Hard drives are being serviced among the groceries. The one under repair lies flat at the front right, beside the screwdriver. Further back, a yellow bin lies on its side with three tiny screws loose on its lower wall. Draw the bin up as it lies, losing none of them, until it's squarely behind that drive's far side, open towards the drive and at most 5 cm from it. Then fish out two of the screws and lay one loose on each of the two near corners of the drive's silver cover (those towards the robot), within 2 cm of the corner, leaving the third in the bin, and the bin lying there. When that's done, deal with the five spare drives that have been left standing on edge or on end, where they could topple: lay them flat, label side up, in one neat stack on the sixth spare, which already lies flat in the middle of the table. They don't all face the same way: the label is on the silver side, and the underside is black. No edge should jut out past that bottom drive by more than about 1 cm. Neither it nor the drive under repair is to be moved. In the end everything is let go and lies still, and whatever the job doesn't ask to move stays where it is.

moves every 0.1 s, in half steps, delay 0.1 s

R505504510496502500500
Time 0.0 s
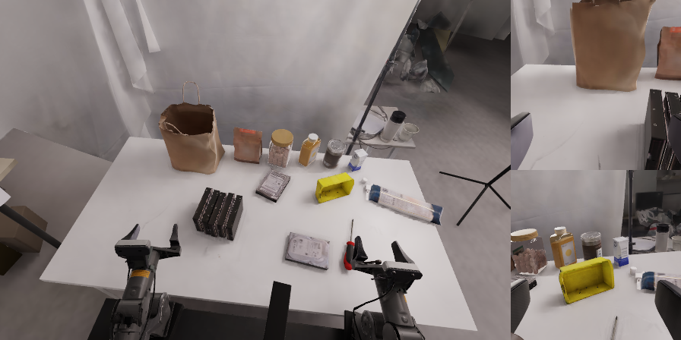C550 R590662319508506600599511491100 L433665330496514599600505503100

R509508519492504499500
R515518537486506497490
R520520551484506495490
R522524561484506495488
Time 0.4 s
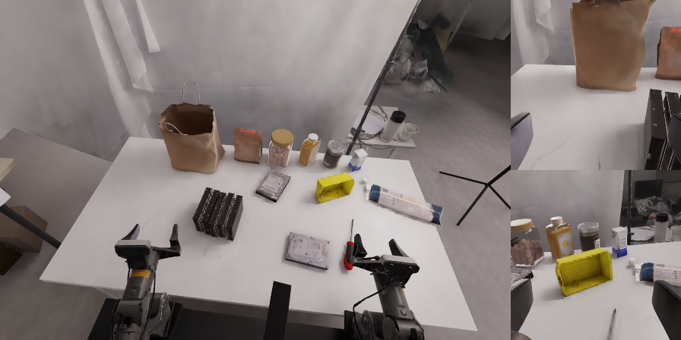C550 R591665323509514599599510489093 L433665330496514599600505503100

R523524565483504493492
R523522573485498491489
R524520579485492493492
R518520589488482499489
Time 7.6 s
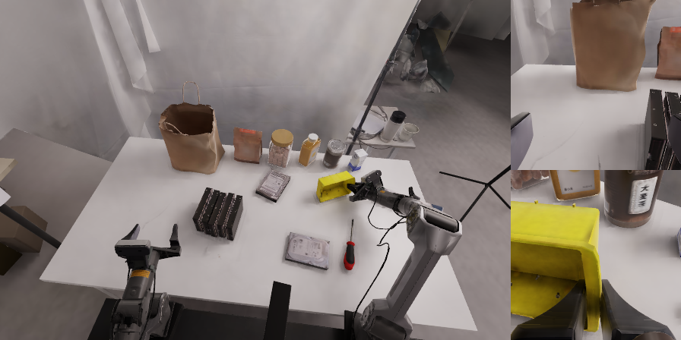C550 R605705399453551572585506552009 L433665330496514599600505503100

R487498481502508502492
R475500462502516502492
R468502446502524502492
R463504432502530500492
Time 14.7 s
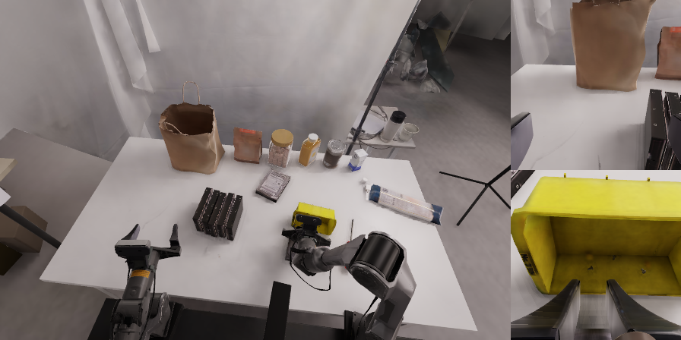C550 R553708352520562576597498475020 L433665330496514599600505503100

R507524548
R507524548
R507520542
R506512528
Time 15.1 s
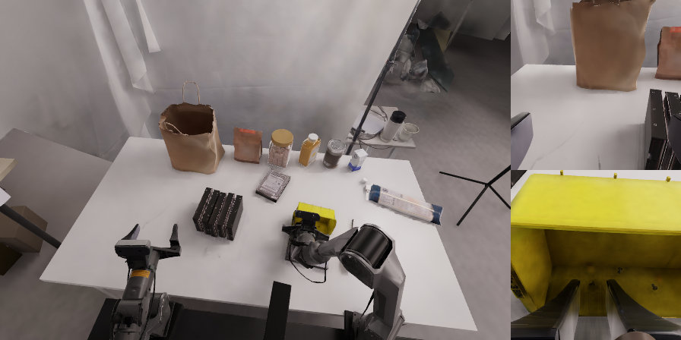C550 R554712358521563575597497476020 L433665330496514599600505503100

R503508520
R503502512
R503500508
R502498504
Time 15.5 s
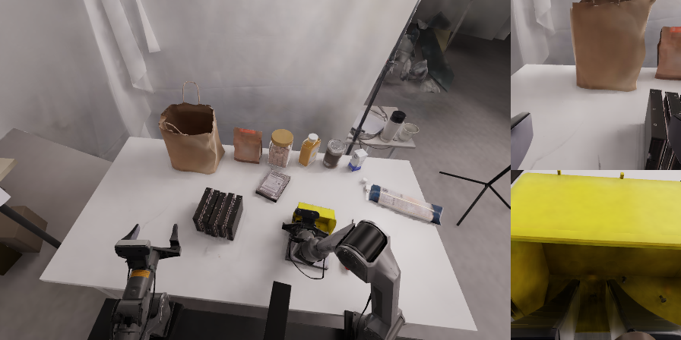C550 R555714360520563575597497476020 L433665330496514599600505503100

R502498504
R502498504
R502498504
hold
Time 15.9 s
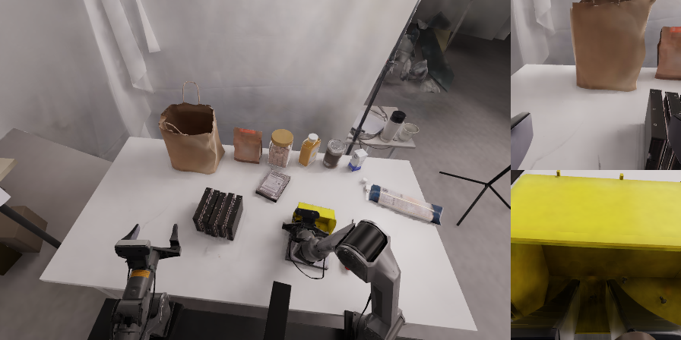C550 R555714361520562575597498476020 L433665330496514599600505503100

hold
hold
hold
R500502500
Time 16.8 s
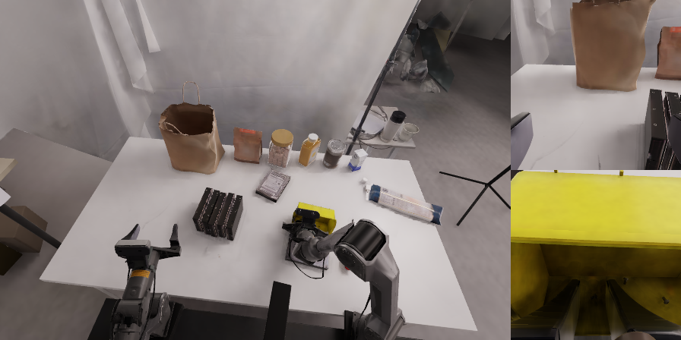C550 R555715361520562576597499476020 L433665330496514599600505503100

R502504500
R502504500
R502504498
R502504498500500498495
R502504498500500498495
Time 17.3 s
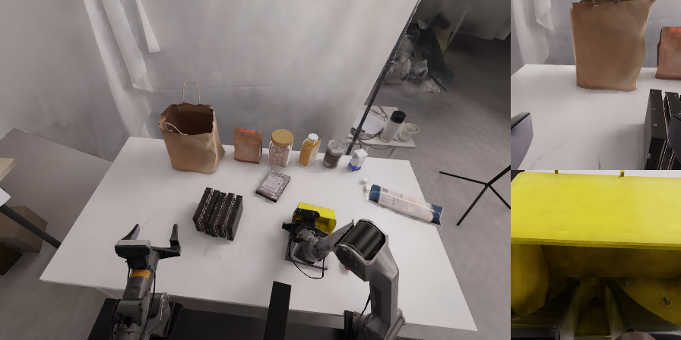C550 R555715361520562576597499476019 L433665330496514599600505503100

R502504498500500500495
R502504498500500500495
R502502498500500500495
R502502496498500500495
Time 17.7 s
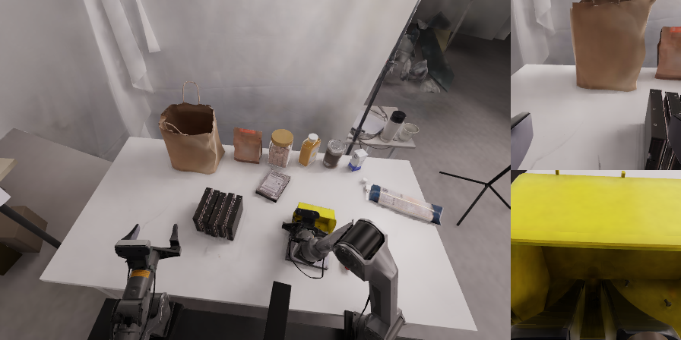C550 R555715362520561576597499476011 L433665330496514599600505503100

R502504496498500500495
R502504496498500500495
R502502496
R500502496
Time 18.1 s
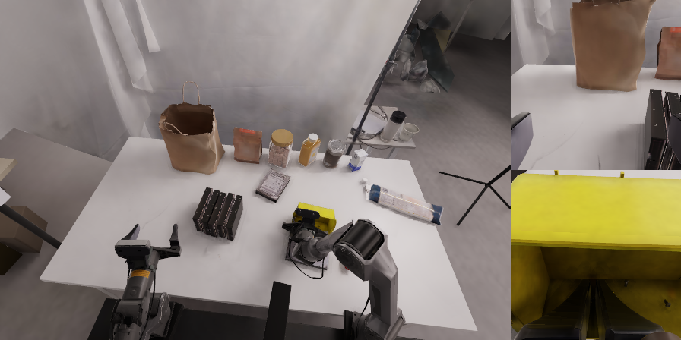C550 R555715362520561576597499476004 L433665330496514599600505503100

R500502496
R502502498498500500507
R500494496
R500486494
R494464478
R490442465
R472430444502492500500
R461428429498484502500
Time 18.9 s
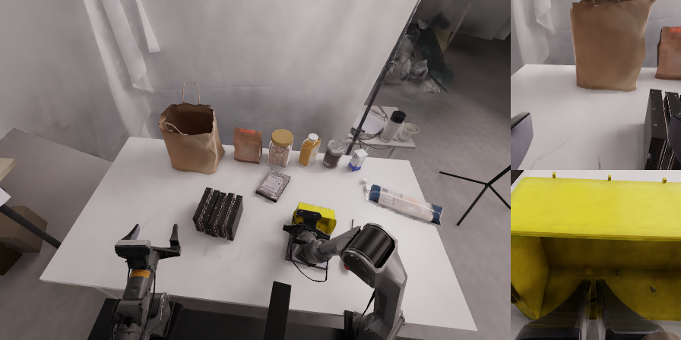C550 R554710356520564575597499476004 L433665330496514599600505503100

R440448410490464503500
R423468399484446505500
R416494394480434501500
R418508393478430500500
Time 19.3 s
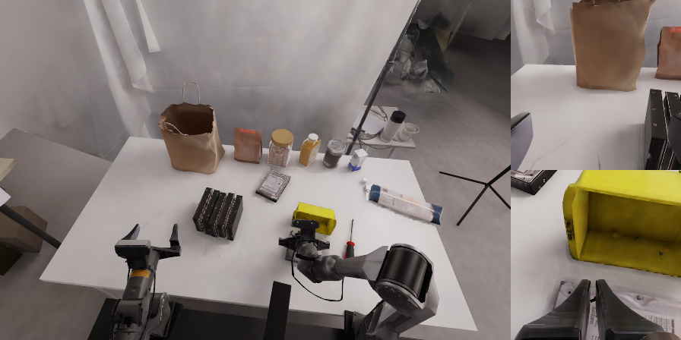C550 R545704341503570572600499497004 L433665330496514599600505503100

R438510420484446497500
R456506447490460497500
R474496478498478498500
R484490495502488500500
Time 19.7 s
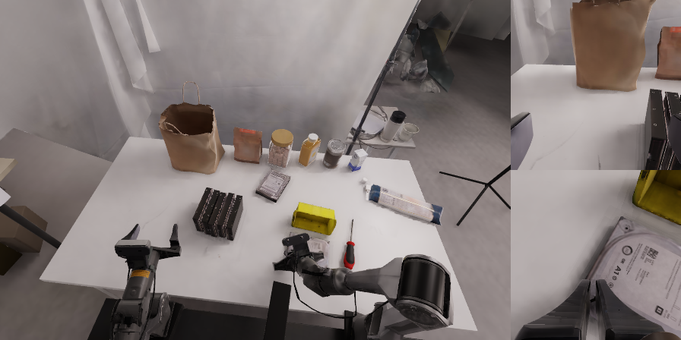C550 R537707327485578561597500525004 L433665330496514599600505503100

R488486503506494500500
R490486505506496502500
R490484507506496502500
R493484509506498502500
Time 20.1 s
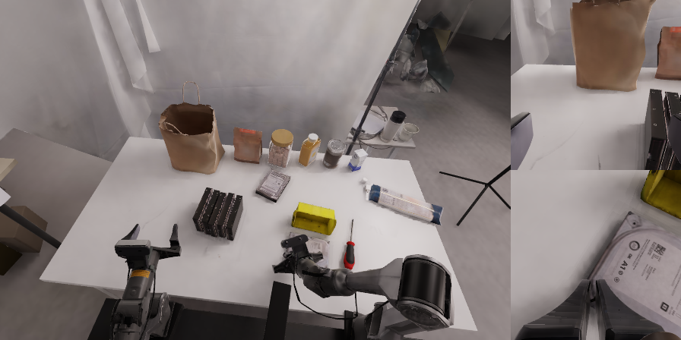C550 R536708326483579560596499528004 L433665330496514599600505503100

R495488508
R494490506
R494492506
R496492506
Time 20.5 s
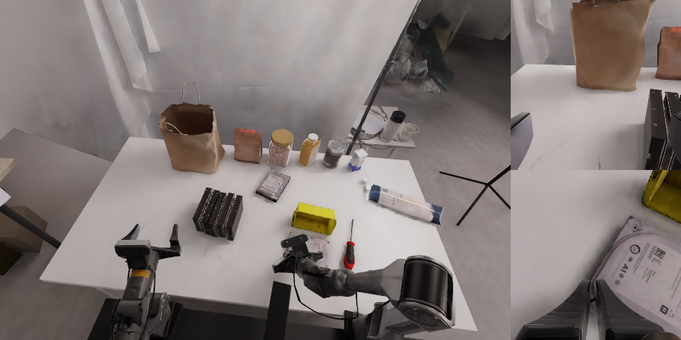C550 R536707326483578560596499529004 L433665330496514599600505503100

R496494504
R496496502
hold
hold
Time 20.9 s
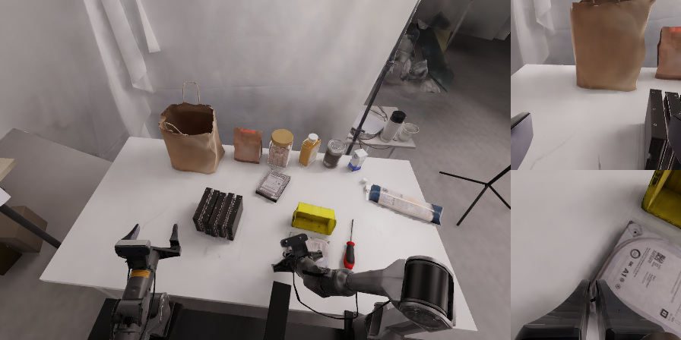C550 R535706327483577561596499529004 L433665330496514599600505503100

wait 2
R500510500
R500520498
R502524498
R504524498
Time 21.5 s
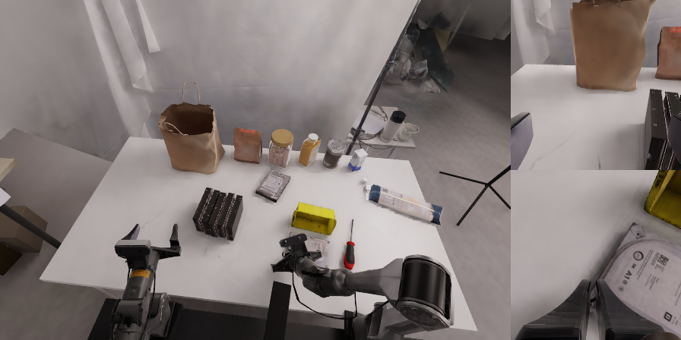C550 R534706327482576562596499529004 L433665330496514599600505503100

R508520495
R510516495
R512514495498500496514
R512514495498500496512
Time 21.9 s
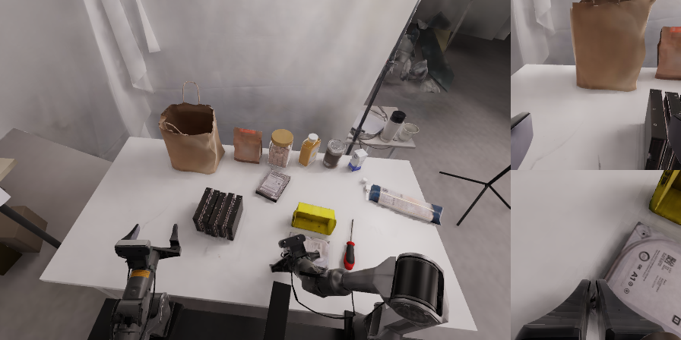C550 R533708328481576562596500529007 L433665330496514599600505503100

R512512493498500496506
R512512493
R510510495
R506506498
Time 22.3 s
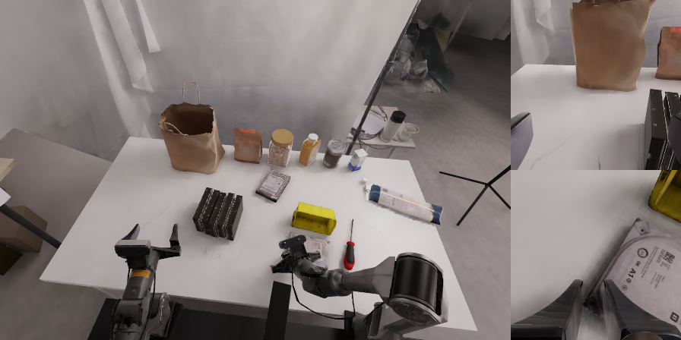C550 R535709327482577562596499529015 L433665330496514599600505503100

R504504500
hold
hold
hold
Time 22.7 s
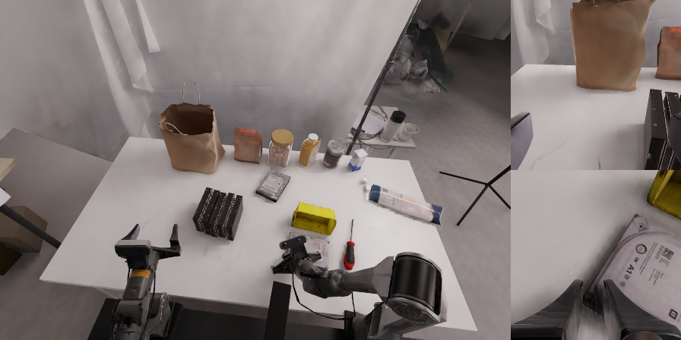C550 R535709327482577561596499529015 L433665330496514599600505503100

hold
R500494500
R500488500
R506476506500506500500
R513462511502510502500
R541466535508526503500
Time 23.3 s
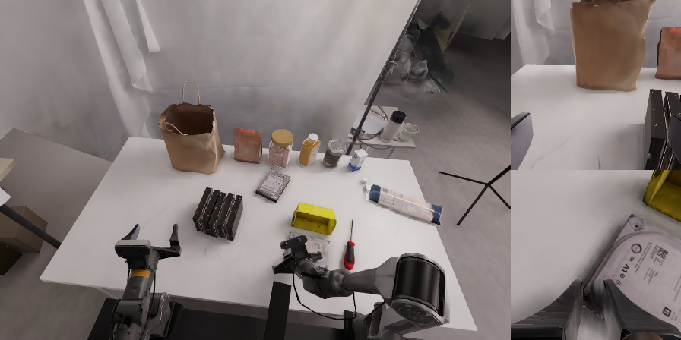C550 R536708327484577561596498528015 L433665330496514599600505503100

R566472560516542505500
R594480580524556506500
R610488587528562506500
R614502580526558504500
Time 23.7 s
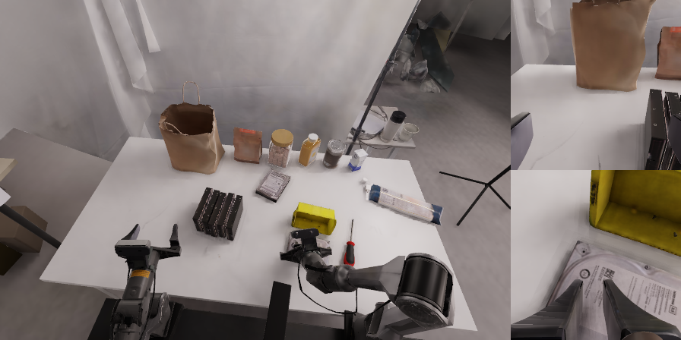C550 R547704336498571570600498505015 L433665330496514599600505503100

R611510572524552502500
R584512550516536501500
R556514532508522499500
R529508516504510500500
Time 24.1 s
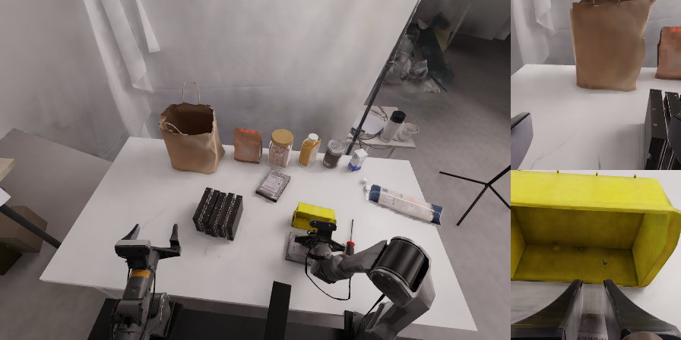C550 R564706346518563576598499478015 L433665330496514599600505503100

R515504507
R506498504
R506498502
R506498502
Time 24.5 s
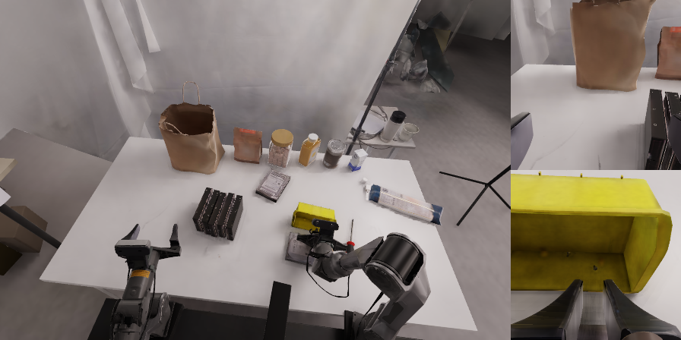C550 R565707347519562576597499476015 L433665330496514599600505503100

R506498502
R504498502
hold
hold
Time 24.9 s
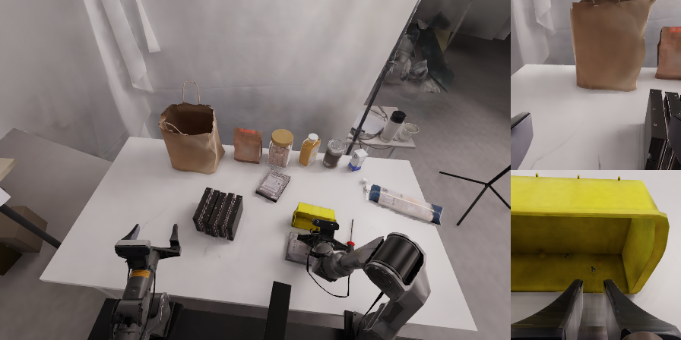C550 R566707348520562576597499476015 L433665330496514599600505503100

hold
R503506510
R503510518
R506520534
R503524546
R499522548
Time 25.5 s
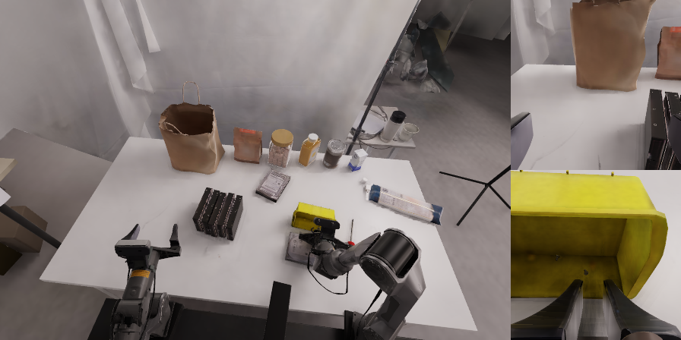C550 R568710350521562575597497475015 L433665330496514599600505503100

R497518544
R496510532
R496504522
R493500515
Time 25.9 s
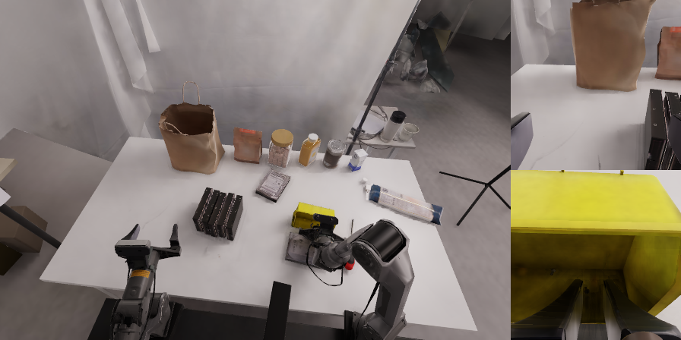C550 R569713355521563575597498475015 L433665330496514599600505503100

R493498513
R493496511
R493496509
R493496509
R493496509
R494498506
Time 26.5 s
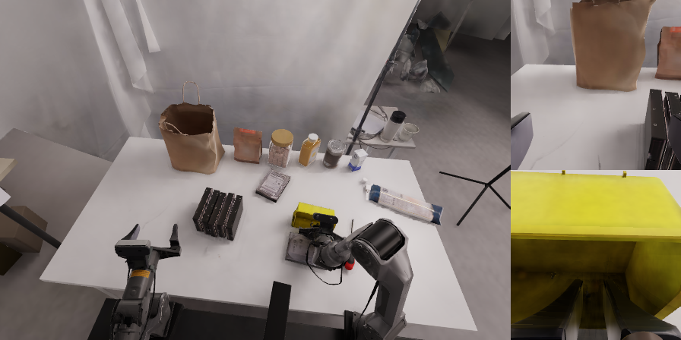C550 R569714356520562576597498475015 L433665330496514599600505503100

R496498504
hold
hold
hold
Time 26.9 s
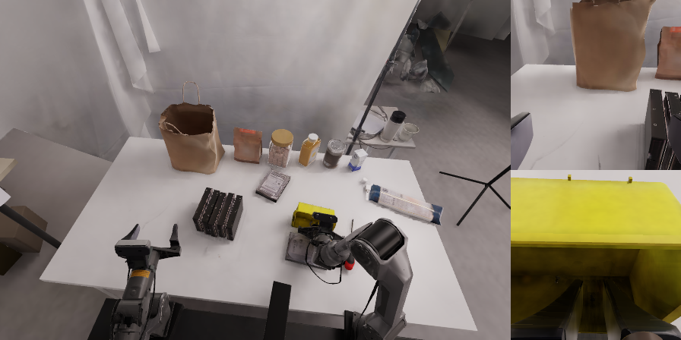C550 R568713357520562576597499475015 L433665330496514599600505503100

hold
R500504500
R500508500
R500510500
R500508500
R502504500
hold
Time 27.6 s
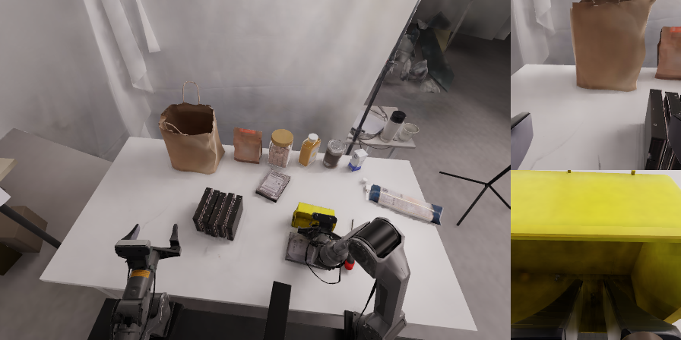C550 R568714357520562576597499475015 L433665330496514599600505503100

hold
hold
hold
R502502498498502500495
R502502498498502500495
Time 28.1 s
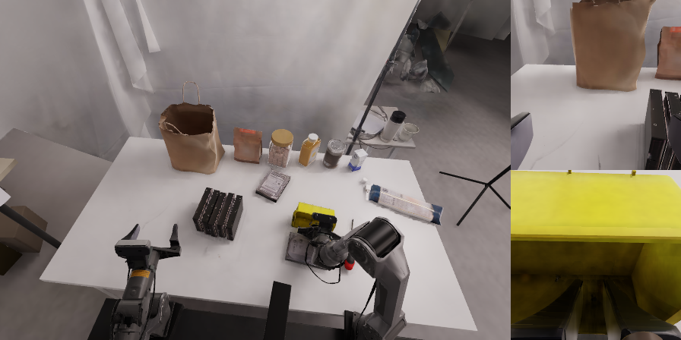C550 R568714357520562576597499476015 L433665330496514599600505503100

R502502498498500500495
R500502498498500500495
R500502498498502500495
R500502498498500500495
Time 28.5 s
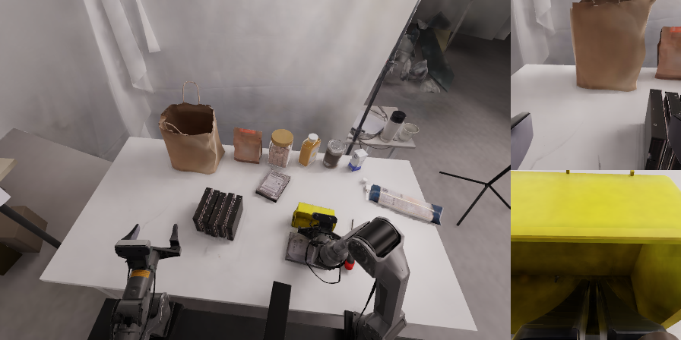C550 R569714357520562576597499475004 L433665330496514599600505503100

hold
R498502498
hold
R498502498500500500507
R498494496
R498486496
R495464480
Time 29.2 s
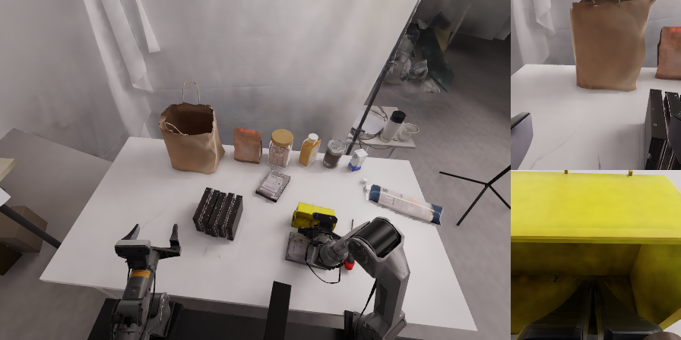C550 R569714357520562576597499475003 L433665330496514599600505503100

R490442467
R486436445498492502500
R485442433494486504500
R481462429485466509500
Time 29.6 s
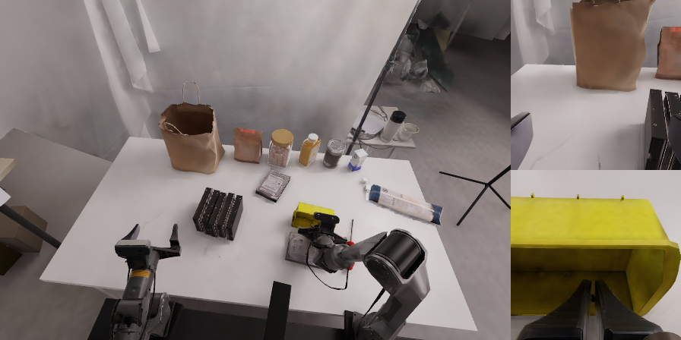C550 R566706351518563576597501476003 L433665330496514599600505503100

R477480429477448516500
R479494423467436514500
R478500419463430509500
R490508412458432495500
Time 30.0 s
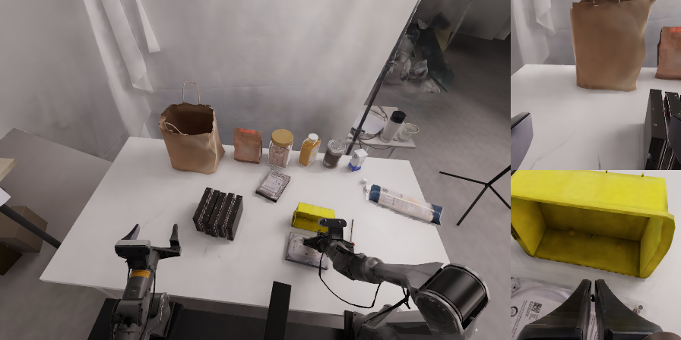C550 R563702340491574567599511502003 L433665330496514599600505503100

R501514406453436483500
R518522409450446467500
R532524418451454457500
R536518445465470462500
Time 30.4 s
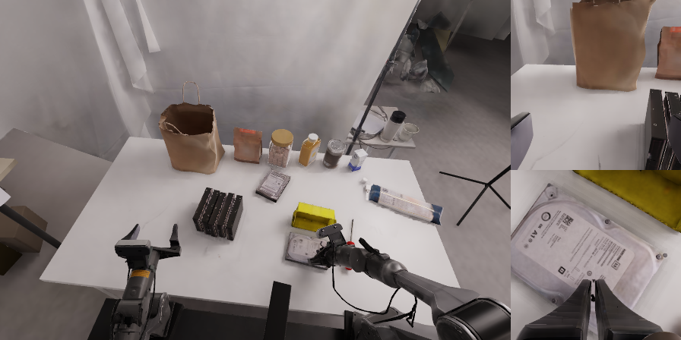C550 R562704325478590537593509535003 L433665330496514599600505503100

R526512466478480471500
R513506487491490485500
R506502500497496492500
R500500504
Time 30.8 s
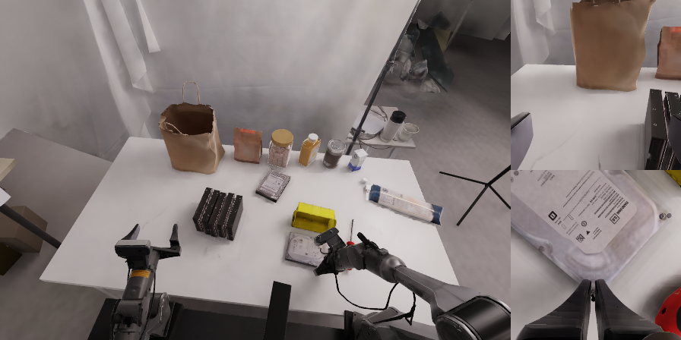C550 R566706318488597522589501545003 L433665330496514599600505503100

R498498506
R498500506
R498498506
R498498506
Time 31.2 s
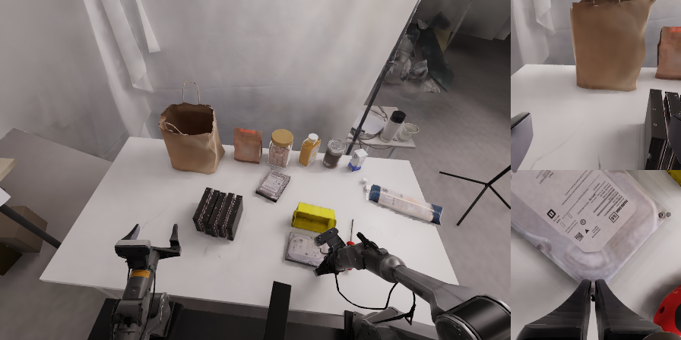C550 R566706318489597522589500545003 L433665330496514599600505503100

R498498506
R498500504
hold
hold
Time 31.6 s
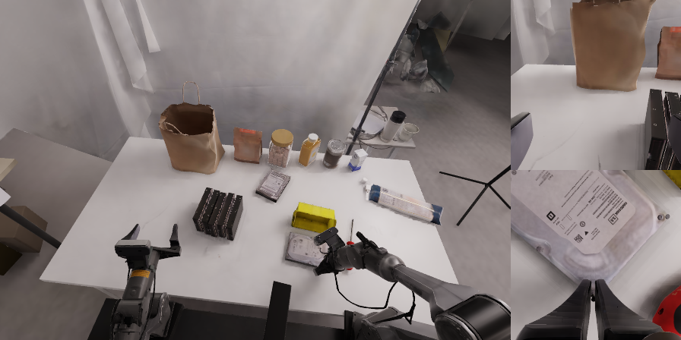C550 R566706318489597522589500545003 L433665330496514599600505503100

hold
R498510502
R498520500
R500522498
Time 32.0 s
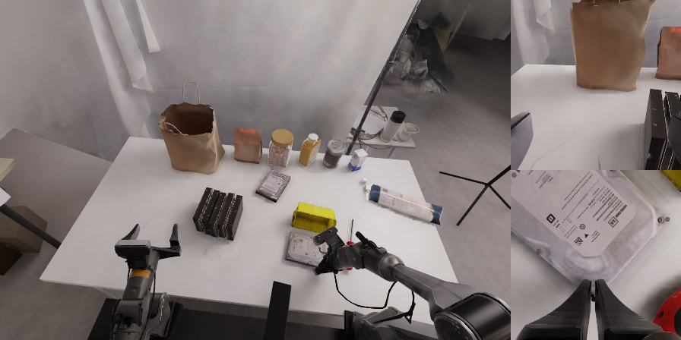C550 R566706319489597523589500545003 L433665330496514599600505503100

R502524494
R503518492
R503512490
R503508490498500500514
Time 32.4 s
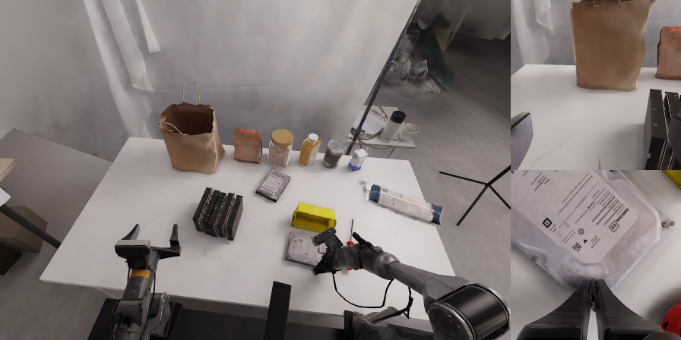C550 R566709320489596524589499545003 L433665330496514599600505503100

R503506490496500500514
R503506490496500500507
R503506490
R503506490
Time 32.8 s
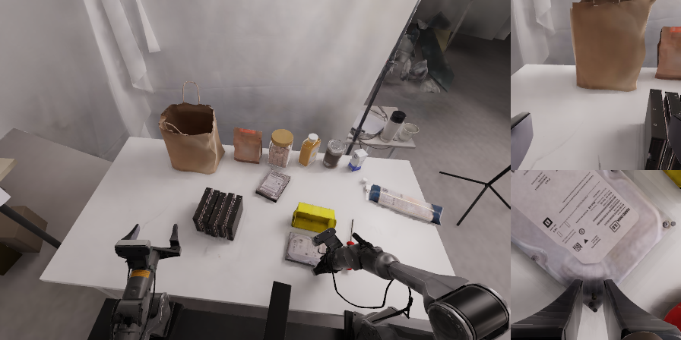C550 R566709320489596524589499546016 L433665330496514599600505503100

R502504494
R502502496
hold
hold
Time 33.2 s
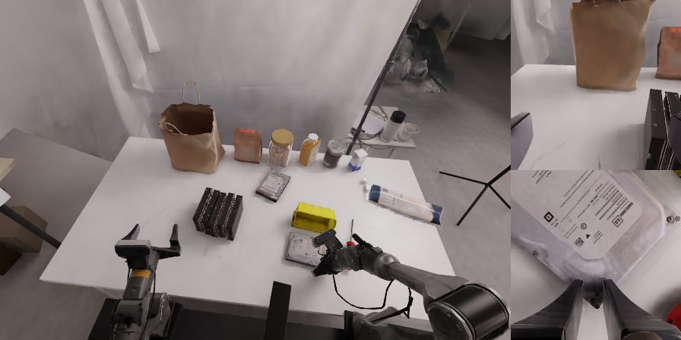C550 R566710319488597523589500546016 L433665330496514599600505503100

hold
R500494500 L516514505492508499500
R500488500 L533528512484518497500
R500460504506500502500 L568556519468534494491
R501432514514502505500 L594572524457546489491
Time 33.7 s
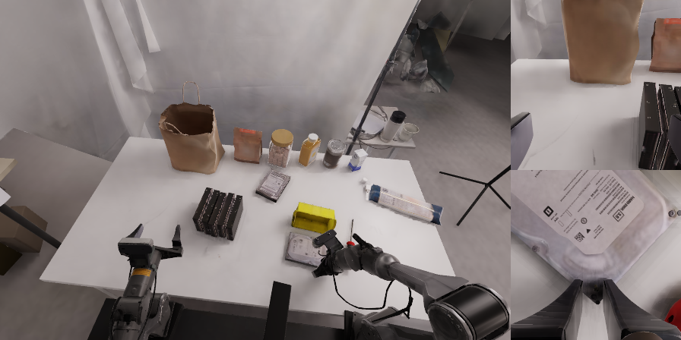C550 R566709318489597521589500546016 L436668331502521598600505497098

R502394530533506510500 L608582521453546487490
R505370542547510515500 L610582518453542485494
R509352547557514518500 L603580513459530487491
R513344549562516520500 L597576511465522486493
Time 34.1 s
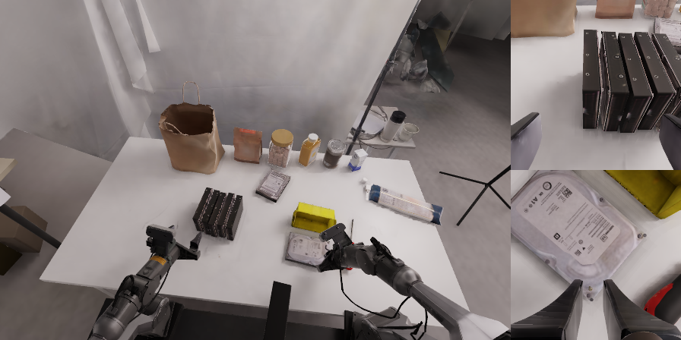C550 R566694322484591538590498543016 L453683334528547584595495470085

R513340547564516520500 L581550510479512485490
R510390533543510513500 L551540507490498495493
R510386531543512513500 L542546503492490503500
R512368535551512516500 L536558501495482508493
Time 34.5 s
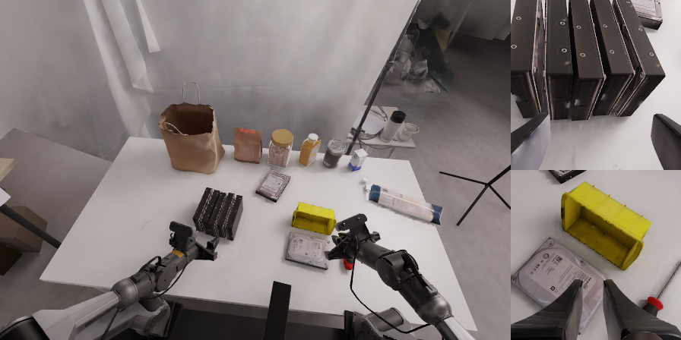C550 R568673327479574564594496535016 L467693335540555573591483463074

R513340543560516522500 L534564502499476510493
R515328541564514524500 L539552507509476507491
R515328537562514524500 L545542511516476503493
R514364525549512519500 L549534519526482504491
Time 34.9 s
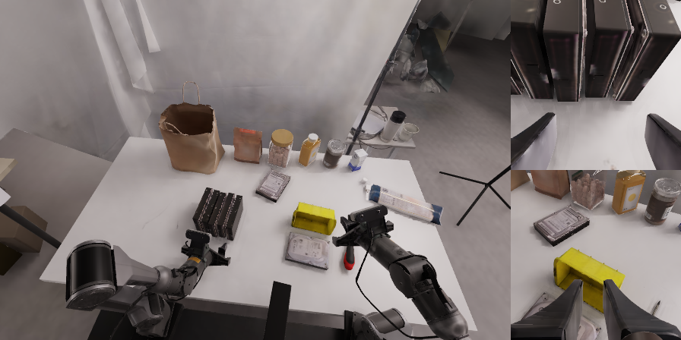C550 R570652333479551583596497526016 L473705334527560575596491472063

R507394518537508515500 L548530527532488506494
R505432510525504508500 L536520528530494506495
R504454504516502505500 L528512522524498502500
R502466502512502501500 L517502513514500501500
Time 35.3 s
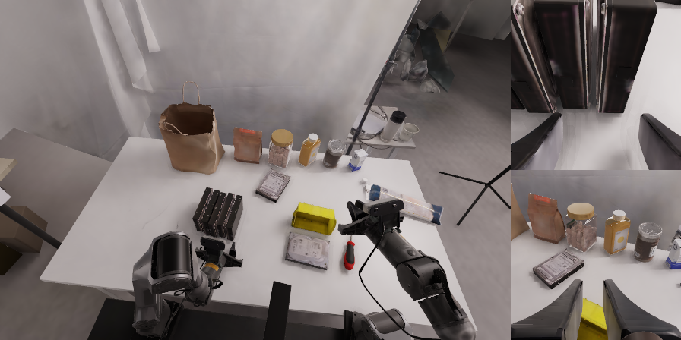C550 R571640336479536591598500522016 L480711338520550584597500477054

R502470500510500501500 L510498505508500499500
R500470500510500503500 L506496502
R498470500510498501500 L504498502
R500476500508500501500 L504498502
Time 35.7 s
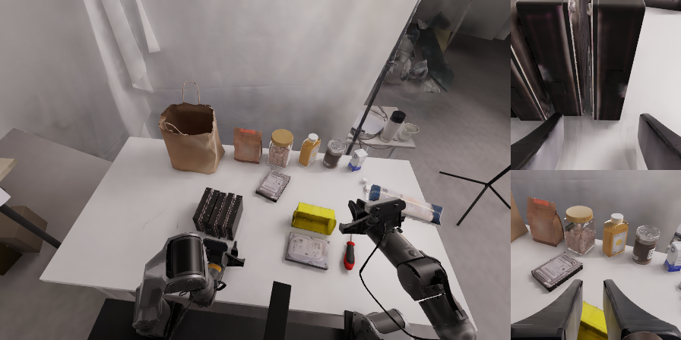C550 R572638336480534592598500522016 L481711339520547586597502477054

R500484500 L504498502
R500494500
hold
hold
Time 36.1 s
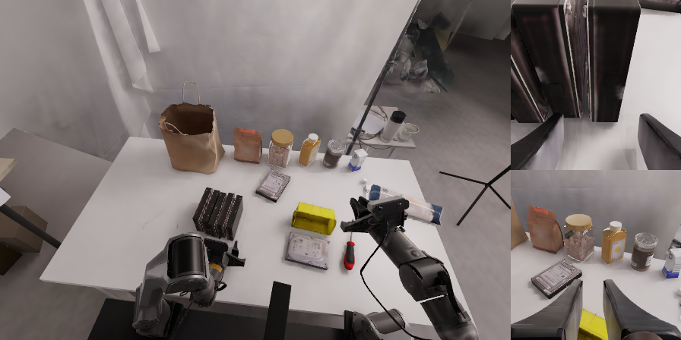C550 R572636336480532593598500521016 L481711339520546587597502477054

hold
hold
L502500504
L505500510
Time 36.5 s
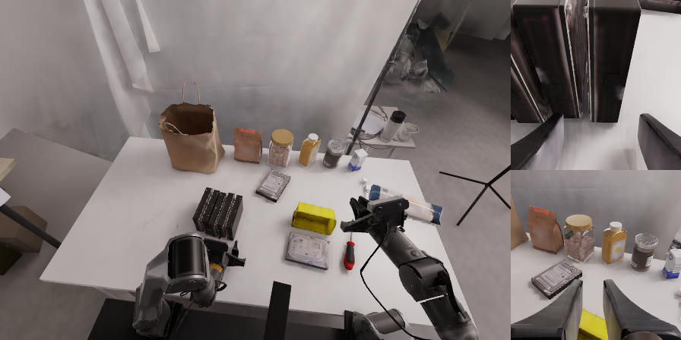C550 R572636336480531593598500521016 L481711339520546587597502477054

L508496524502500498500
L512494535
L515492543
L517492547502504502500
